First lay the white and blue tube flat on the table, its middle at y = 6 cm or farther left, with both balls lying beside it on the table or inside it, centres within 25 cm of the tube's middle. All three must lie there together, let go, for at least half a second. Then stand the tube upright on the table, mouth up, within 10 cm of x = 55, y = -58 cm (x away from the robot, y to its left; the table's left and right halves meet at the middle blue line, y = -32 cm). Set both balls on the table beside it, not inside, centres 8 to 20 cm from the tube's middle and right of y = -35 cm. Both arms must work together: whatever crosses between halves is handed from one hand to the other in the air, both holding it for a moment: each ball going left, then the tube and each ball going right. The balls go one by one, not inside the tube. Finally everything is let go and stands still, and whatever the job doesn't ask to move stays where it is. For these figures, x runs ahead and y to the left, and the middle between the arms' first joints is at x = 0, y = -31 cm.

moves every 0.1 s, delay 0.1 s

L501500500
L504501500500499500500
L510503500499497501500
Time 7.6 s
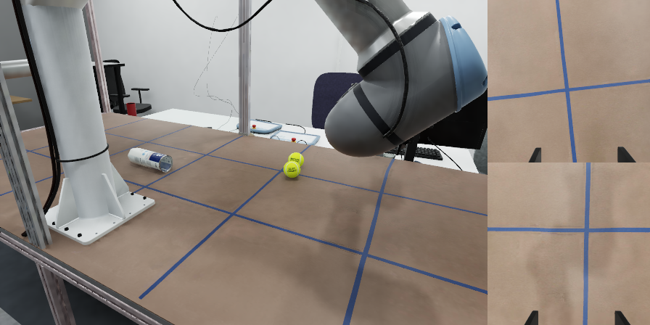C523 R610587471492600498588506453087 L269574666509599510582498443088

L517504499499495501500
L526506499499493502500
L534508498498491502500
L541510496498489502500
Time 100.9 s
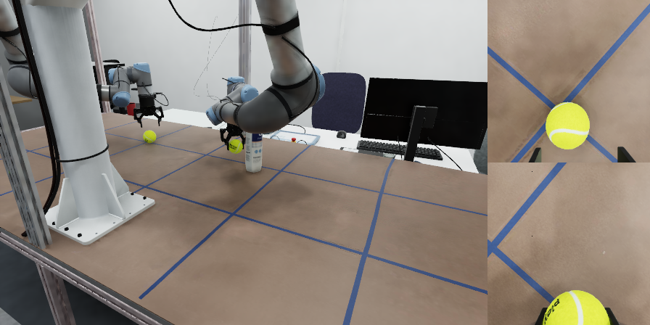C523 R490621577500600500597500522068 L374612633502600500598498522087

L492502503
L495501503
L497501502
L498500502
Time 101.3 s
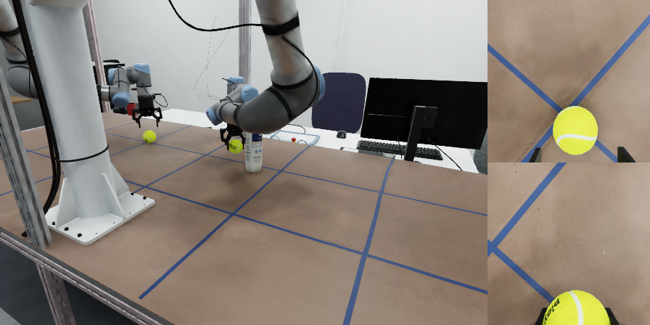C523 R490621577500600500597500522068 L372613633500600500598500522087

hold
hold
hold
hold
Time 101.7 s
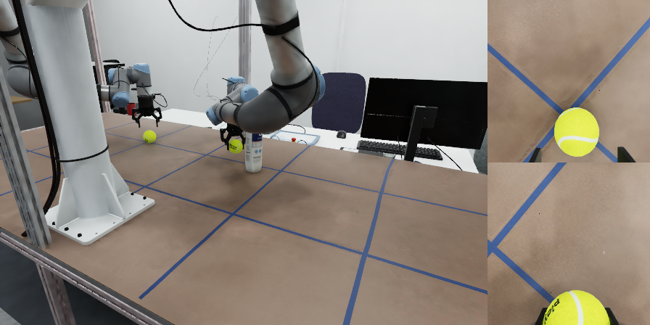C523 R490621577500600500597500522068 L372613634499600500598501522087

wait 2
R500502500 L500506501
R500504500 L500511503
R500506500 L500516504
R499507501 L500520504
R499508501 L501522503
R498508500 L501523502
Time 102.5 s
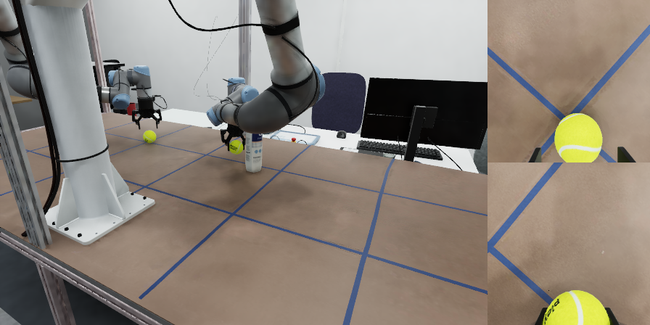C523 R490622577500600499598500522068 L371616635499600500597501522087

R497508500 L501523501
R496508501 L501523500
R496508501 L502523500
R496508501 L502523499
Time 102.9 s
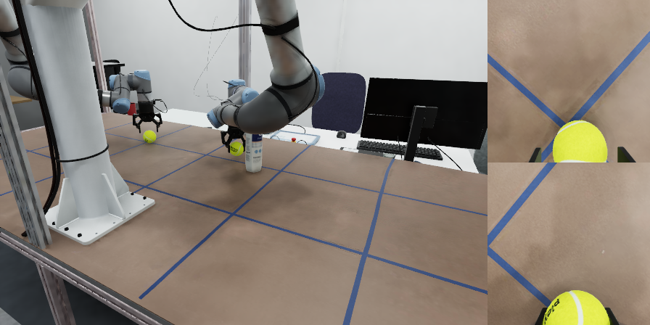C523 R491625577500600499598500522068 L371622636499600500597501522087

R496508501 L503522499
R496507501 L503520498
R496506501 L503516498
R496504501 L502512498
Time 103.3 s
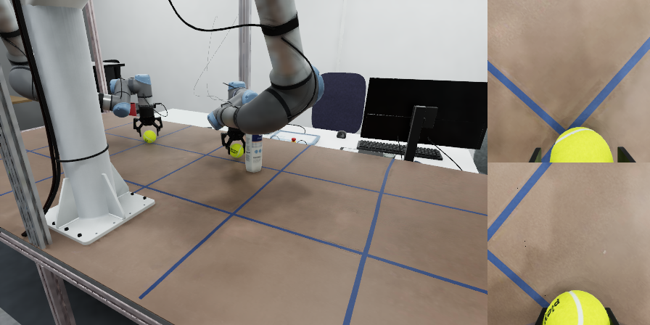C523 R491627577500600499598500522068 L371627637499600500597501522087

R496503501501500500520 L502507498500500499489
R496501501501500500520 L502504498500500499489
R496500501501500500520 L502502498500500499481
R496500501500500500520 L502501498500500500481
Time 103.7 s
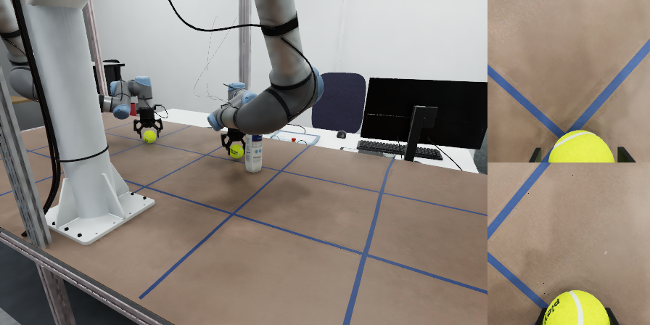C523 R491627577500600500598500522069 L371629637500600500597500522086

R496499501500500501518 L501501498500500500477
R497499500 L501500498500501500484
R497498501 L501499498500500500460
R498497501 L501498498499500500460
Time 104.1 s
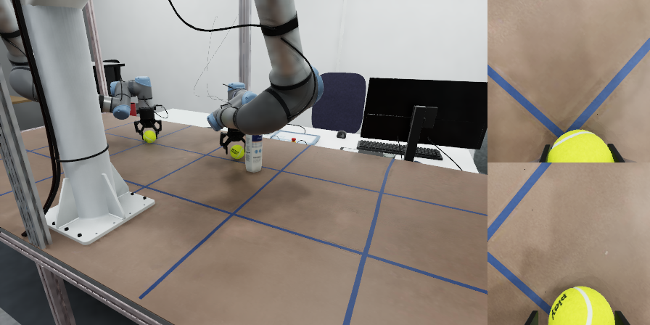C523 R490628577500600500598500522087 L371629636500600500597500522068

R499487501 L503488495499500499460
R499476501 L506478492498500497460
R499462500 L519465478495500491490
R499452499501500501500 L530454466492500485490
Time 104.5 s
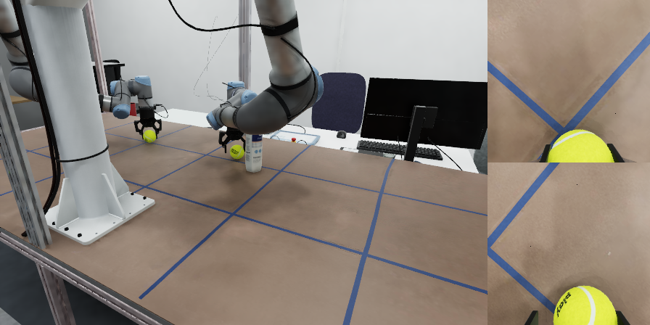C523 R489625577499600500598501522087 L372627635501600499597499522068

R492447493504500506500 L541448454489500480490
R484444488507500511500 L548444445487500477490
R486457489506500511500 L538456456490500482490
R480456485508500514500 L539456454489500481490
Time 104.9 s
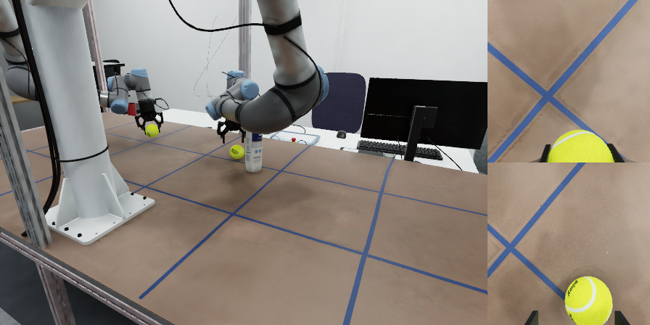C523 R486613576495600503597504522087 L381616625515598491596487523068

R476455484509500516500 L541455452489500480490
R471450481510500519500 L545450446488500477490
R468446479512500521500 L549447441487500475490
R475457483509500517500 L538458453489501481490
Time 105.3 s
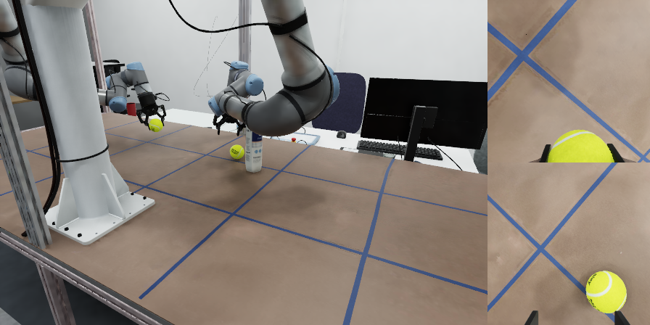C523 R480602572482598510596515523087 L391606613532593483593473525068

R474456482509500517500 L539457451489501480490
R473454481510500518500 L541456449488501480490
R470450480511500520500 L547451444487501477490
R467446478512500521500 L550447440486501476490
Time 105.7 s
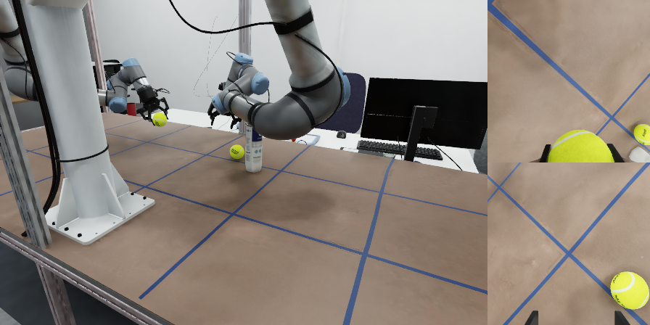C523 R472591568467593518593528525087 L401595601547584474587460528068

R475457483509500517500 L539458453489500481490
R474456482509500517500 L540457451489500480490
R473455482510500518500 L541456450489500480490
R470450480511501520500 L546451445488500477490
